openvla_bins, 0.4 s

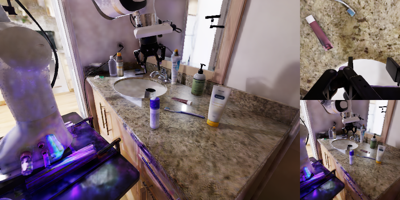R 11 -140 610, 15 87 46, -97 23 -12, 58. Camera 325, 2 -89 -45

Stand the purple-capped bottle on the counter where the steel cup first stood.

127 167 55 121 135 153 207
